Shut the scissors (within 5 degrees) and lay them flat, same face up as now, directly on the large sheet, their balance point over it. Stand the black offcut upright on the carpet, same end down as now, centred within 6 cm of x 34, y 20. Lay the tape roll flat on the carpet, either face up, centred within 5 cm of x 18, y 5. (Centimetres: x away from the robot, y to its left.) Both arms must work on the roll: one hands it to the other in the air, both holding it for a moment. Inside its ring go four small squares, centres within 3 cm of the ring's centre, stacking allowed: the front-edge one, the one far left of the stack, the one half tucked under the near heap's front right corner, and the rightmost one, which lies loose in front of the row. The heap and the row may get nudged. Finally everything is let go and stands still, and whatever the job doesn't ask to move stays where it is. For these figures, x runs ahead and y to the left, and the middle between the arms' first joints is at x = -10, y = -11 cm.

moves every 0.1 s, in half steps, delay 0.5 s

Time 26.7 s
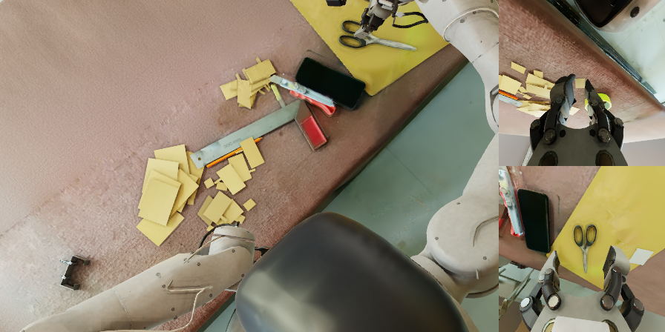C579 R559774386475597507526500597085e614711314 L480787250500600500490500400015e421694208

L473546489498492499490
L489542494
L498524499
L500510500
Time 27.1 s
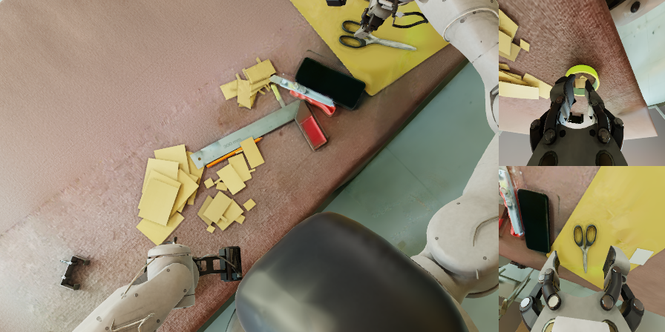C579 R559774386475597507526500597085e614711314 L459787244500600501511501401015e413694188

hold
hold
hold
L499500502502500501514
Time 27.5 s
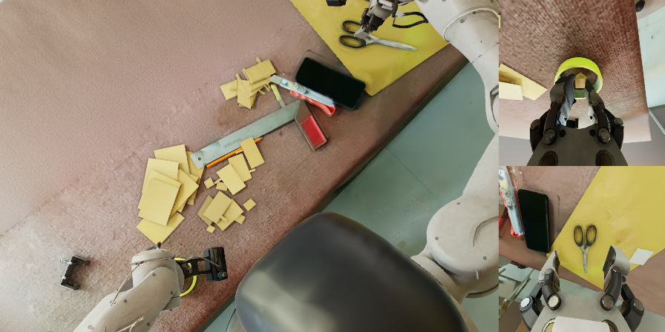C579 R559774386475597507526500597085e614711314 L454794242500600500517500401015e412697184

L500500500500500500510
L500474500500502500507
L502450501
L528450535502488501508
L555462562502476501508
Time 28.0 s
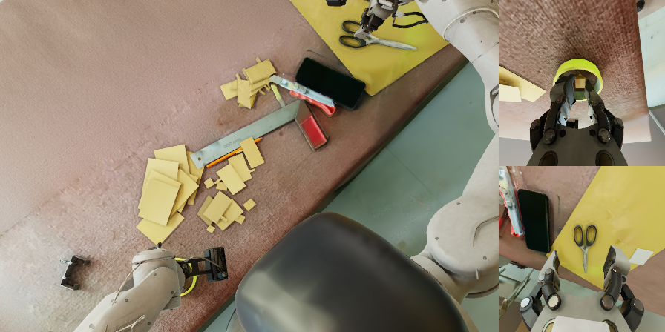C579 R559774386475597507526500597085e614711314 L454795242500600500517500401016e413697184

L577480583502472501505
L579490590502470501500
L586502590501472498500
L586506590501472498500
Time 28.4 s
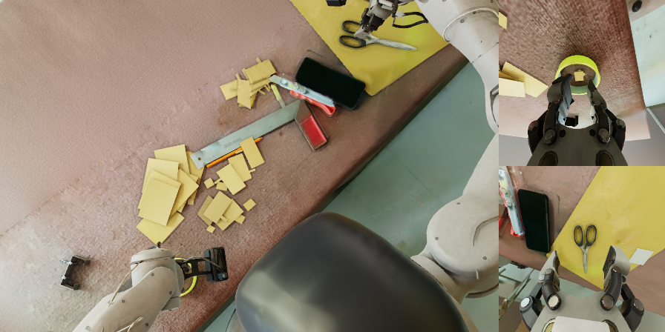C579 R559774386475597507526500597085e614711314 L455790243500600500518500402026e413695186

L586514588498472499500
L586518588498474499500
L575520576500478500500
L564518564500480500500
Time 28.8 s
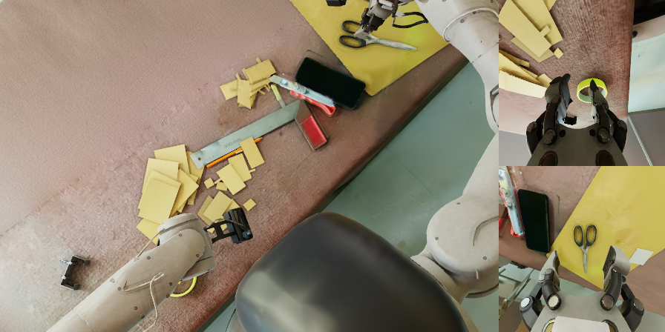C579 R559774386475597507526500597085e614711314 L471786261500600501542501409032e420696208

L544514544500486500500e549498545
L530510530500492500500e536486532
L507504513
L501500506
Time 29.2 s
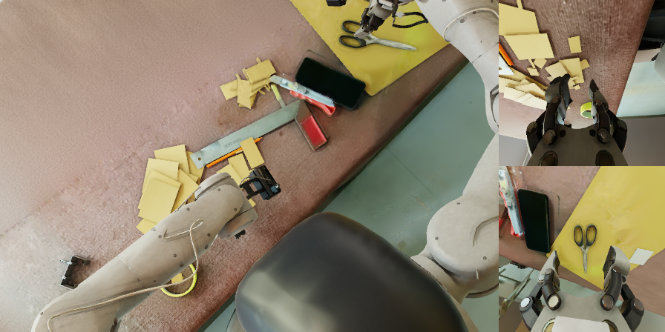C579 R559774386475597507526500597085e614711314 L487789278500600501558501419032e432701225

hold
hold
hold
L498514496
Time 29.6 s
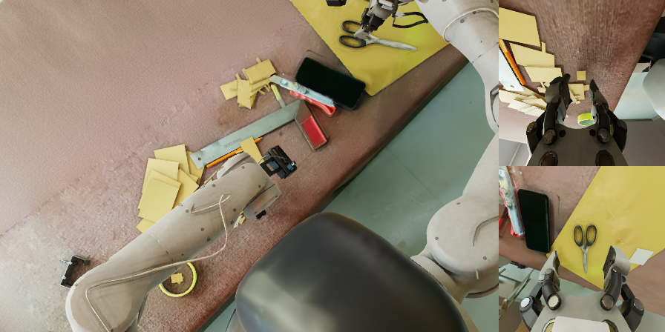C579 R559774386475597507526500597085e614711314 L494791284500600500563500423032e440702233

L498528490498496499500
L498528493
L497520497
L497514500e505492504
L501512498e505488507
L497504500502502501477
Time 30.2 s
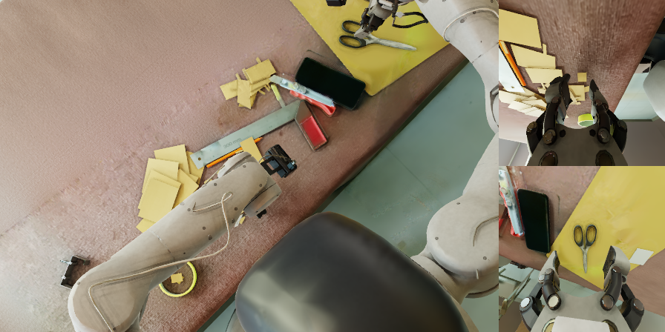C579 R559774386475597507526500597085e614711314 L494794284500600500564500423032e441702233

L497504500502500501477
L498502499500500500485
L498502499500500500494
L498502499500500500494
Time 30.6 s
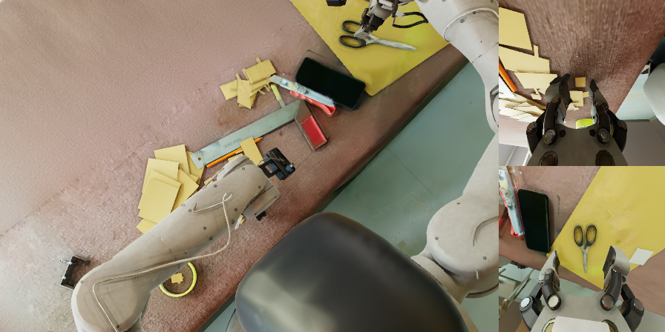C579 R559774386475597507526500597085e614711314 L494797283501600500565499424032e441703233

L498502499500500500494
hold
hold
hold
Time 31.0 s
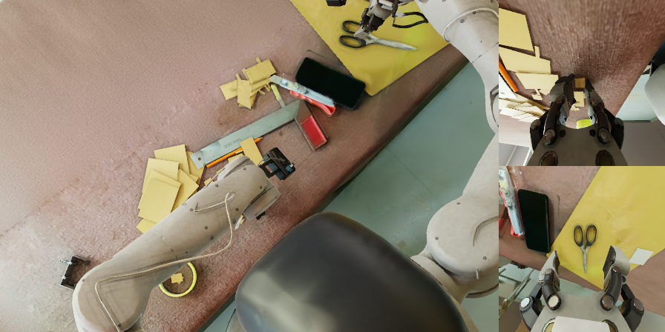C579 R559774386475597507526500597085e614711314 L494797284500600501565500424016e441702233

hold
L490476490
L484450482
L456442459
L434450436
L413472414
L409486406
L406496400
L406496403
L411496407
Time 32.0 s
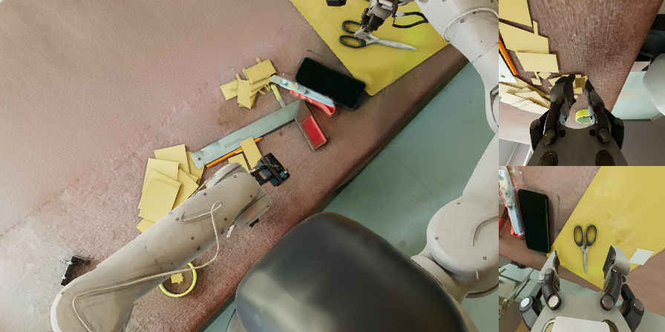C579 R559774386475597507526500597085e614711314 L488789277501600500564500424016e434697227

L414494412
L438516434
L459536459e488526444
L485542477e496534479
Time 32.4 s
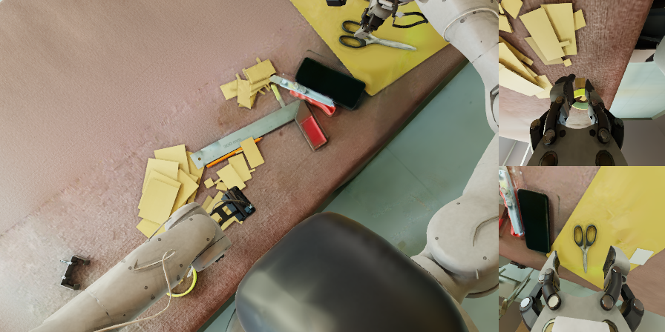C579 R559774386475597507526500597085e614711314 L468787256500600500564500423016e419691205

L496540492
L500522500
L500508500
hold
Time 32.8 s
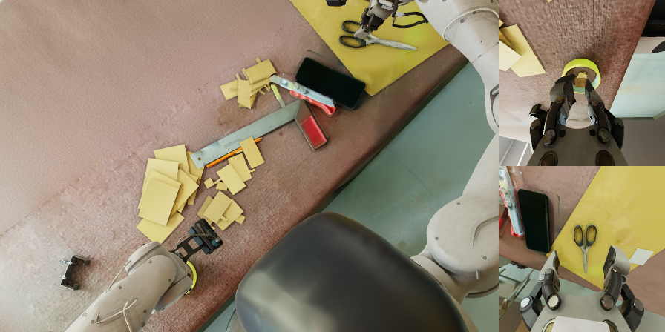C579 R559774386475597507526500597085e614711314 L455788244500600501564501424016e413689188

hold
L500500503500500500514
L500500503500500500510
L500474503500500500507
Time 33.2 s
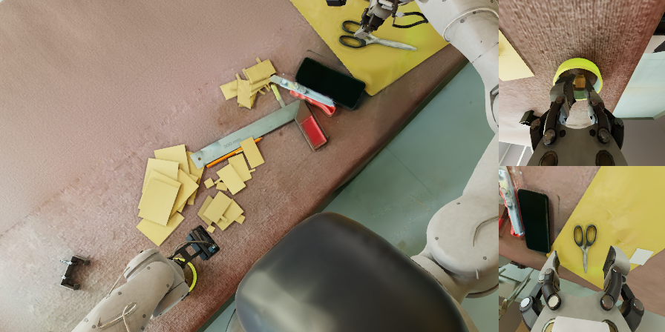C579 R559774386475597507526500597085e614711314 L454794242501600500565500424016e413694186

L505448504
L515450520502522504507
L527466530501544508507
L540484540501558511505
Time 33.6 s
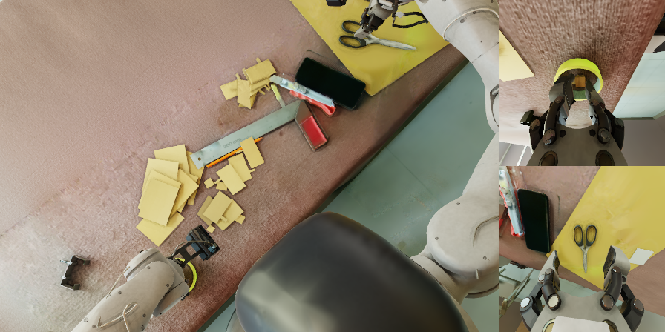C579 R559774386475597507526500597085e614711314 L454795242500600500565500424022e413693186

L545492546503564513500
L545498546501564511500
L546498548501562511500e527506571
L546500548501562511500e528510567
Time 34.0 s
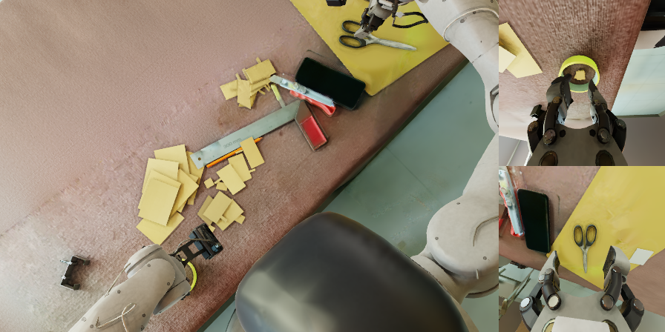C579 R559774386475597507526500597085e614711314 L456787244499600500557500418029e413690188

L549504545502564510500
L551508549502564510500
L554510551501562511500
L558514555501562511500
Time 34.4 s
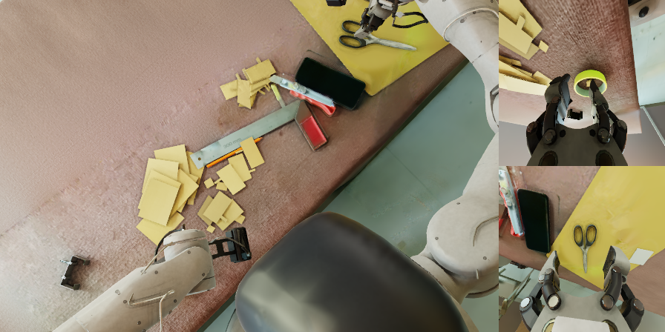C579 R559774386475597507526500597085e614711314 L465786252491600503515504401032e418689203

L560516553501562511500
L553518548501554508500e552498557
L548516542499546507500e555478552
L525510530501532508500
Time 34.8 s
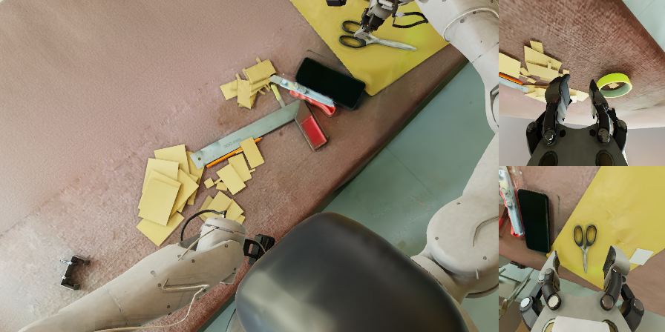C579 R559774386475597507526500597085e614711314 L476787263485598510464504407032e426691217

L514506521501522506500
L504504508500510503500e517482514
L499500504
hold
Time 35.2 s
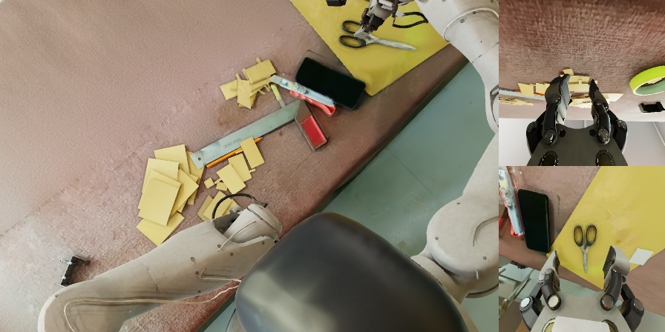C579 R559774386475597507526500597085e614711314 L486790272485598516433502426032e434693227

hold
hold
hold
L500502500500486500500
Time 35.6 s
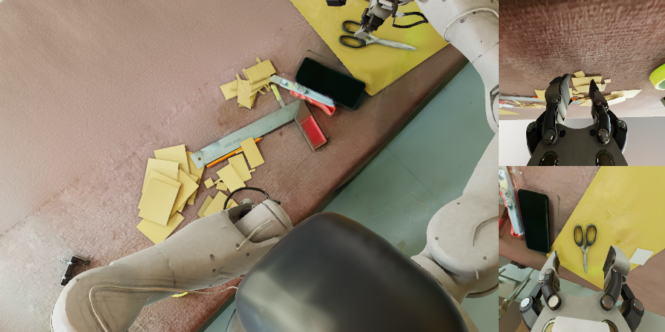C579 R559774386475597507526500597085e614711314 L489791275484597518424500435032e439690232

L502502501500470500500
L503502503500460500500e541470526
L505504504500456500500e545466526
L498500506500468503500
L498500506500480503500
L499510504500490503500
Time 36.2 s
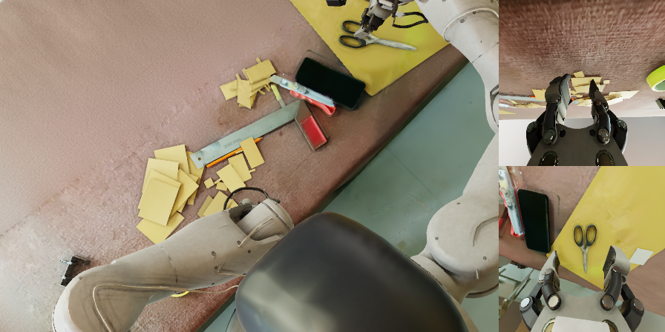C579 R559774386475597507526500597085e614711314 L489792275483597517429500430032e441689233

L500520503
L501524498
L501520498
L501514498e507498503
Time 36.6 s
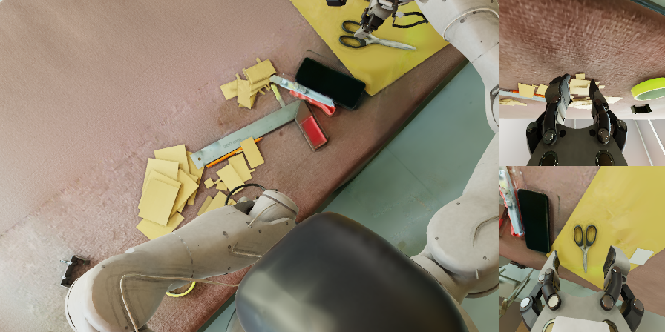C579 R559774386475597507526500597085e614711314 L490792275479597512451500413032e447685237

L500510500e507494503
L497504503500500500477
L497504500500500500477
L497504497500500500485
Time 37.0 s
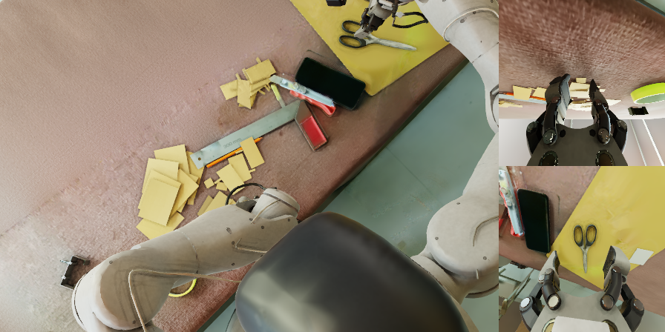C579 R559774386475597507526500597085e614711314 L490795276478597511452499412032e449687238

L498502499500500500494
L498502499500500500494
L498502499500500500494
hold
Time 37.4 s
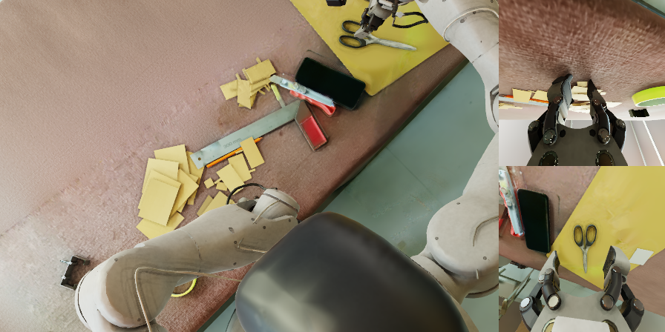C579 R559774386475597507526500597085e614711314 L490797276478597512452500412020e450687239

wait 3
L514500496
L529498493
L528484484498496496490
L515470479498492496490
L474456466499480492504
L447450452499470489500
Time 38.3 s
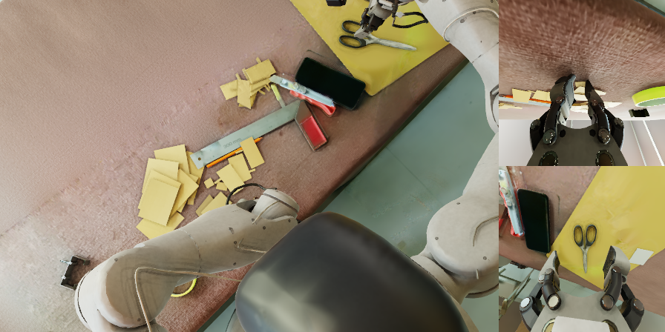C579 R559774386475597507526500597085e614711314 L490797276478597512452500412016e450686239

L414464438499460486490
L404482428499458486490e387496395
L393492419497456485504e385510376
L399494418497456482500
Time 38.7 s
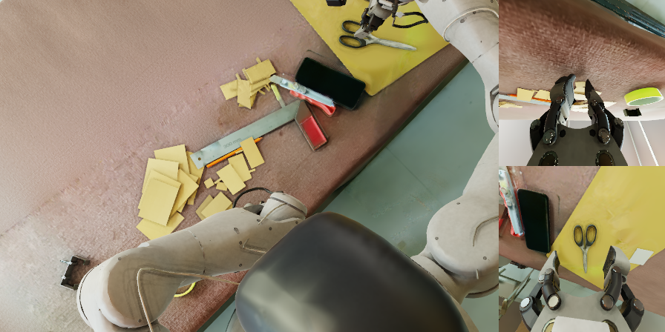C579 R559774386475597507526500597085e614711314 L493793272480598510457500410016e449684237

L401494425498458483490
L405494430499460486490
L429514448498470490504
L454534465498480493500e476538434
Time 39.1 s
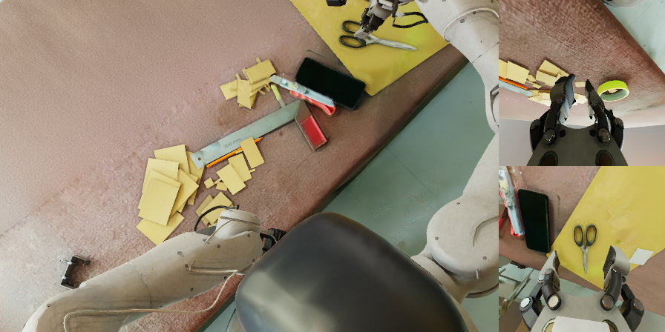C579 R559774386475597507526500597085e614711314 L474787257489599503486502401016e429679218

L479542481498490496490e485544470
L493540492
L502522501501500498504
L500508500
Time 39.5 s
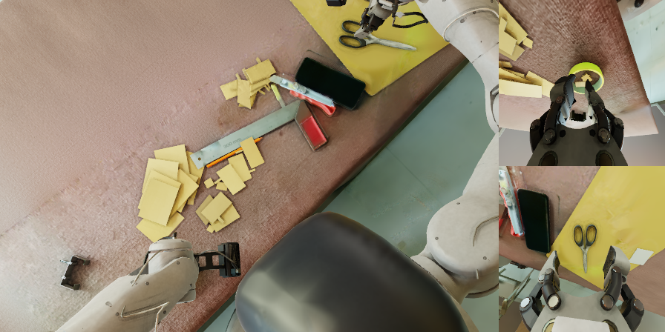C579 R559774386475597507526500597085e614711314 L456787244498600500513501401016e416681196

L500500500500500500490
hold
L500500500500500500504
hold
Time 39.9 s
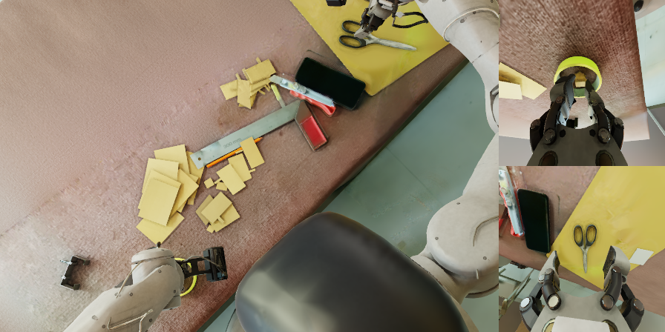C579 R559774386475597507526500597085e614711314 L454793242500600500517500401016e414686190

L500500500500500500490
L500500500500500500514
L500500500500500500510
L500476500500500500507
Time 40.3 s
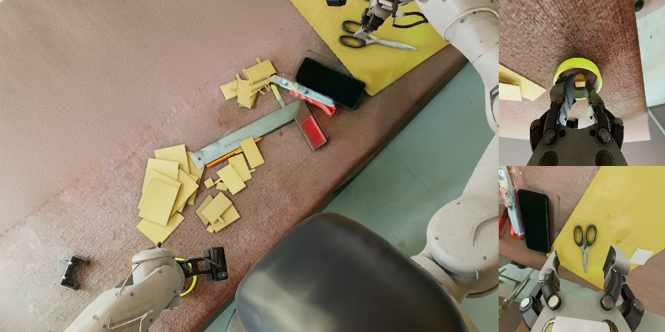C579 R559774386475597507526500597085e614711314 L454794242500600500517500401016e414686190

L500452500
L494422501503488493535
L490408497507478482535
L484412497509470479524
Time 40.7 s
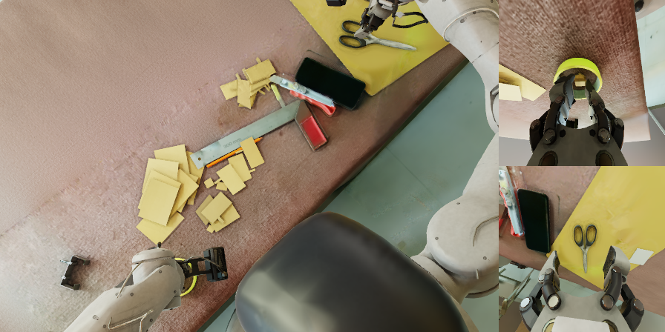C579 R559774386475597507526500597085e614711314 L454794242500600500517500401025e414685189

L485422496510466478506
L490446497508476481500e503508423
L493464499506484487500e504512447
L498484499502492494500
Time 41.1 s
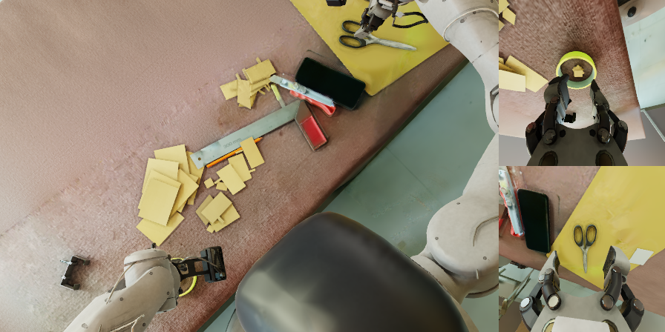C579 R559774386475597507526500597085e614711314 L453781240506600500524499403054e414681182

L498494499
hold
hold
hold
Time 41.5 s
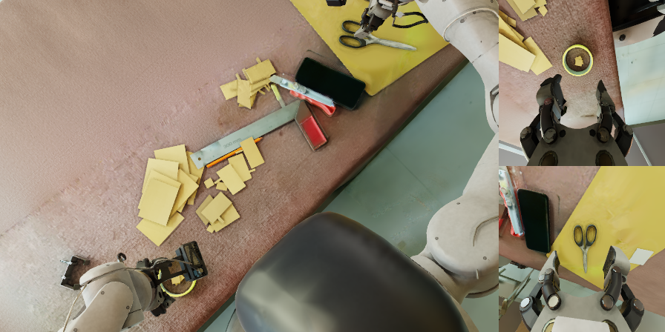C579 R559774386475597507526500597085e614711314 L451770240518598507539500408059e414679167

hold
hold
hold
hold
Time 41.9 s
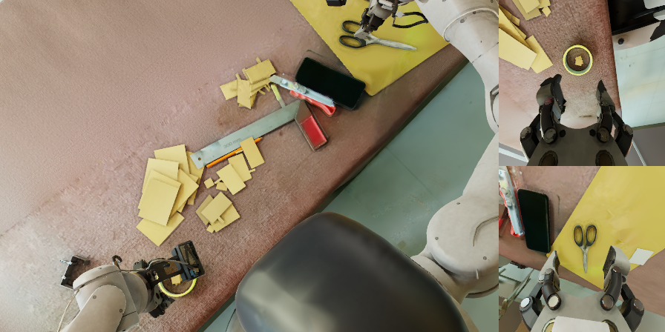C579 R559774386475597507526500597085e614711314 L451769239519598508541499409059e414680165

hold
hold
hold
hold
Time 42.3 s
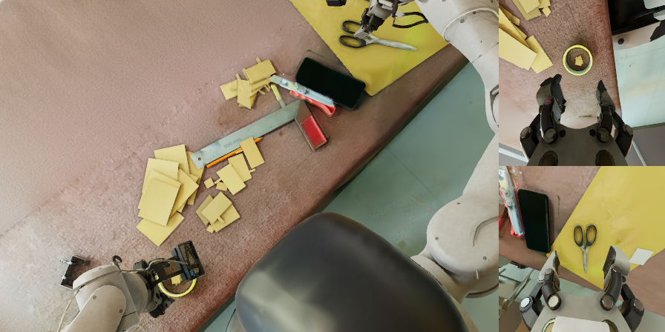C579 R559774386475597507526500597085e614711314 L451769239519598508541500409059e414680165

hold
hold
hold
hold
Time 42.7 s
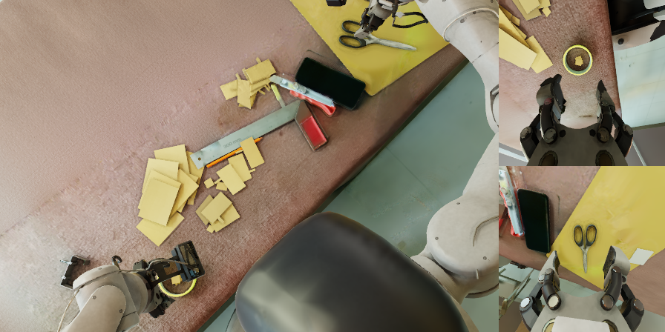C579 R559774386475597507526500597085e614711314 L451769239519598508541500409059e414680165

done
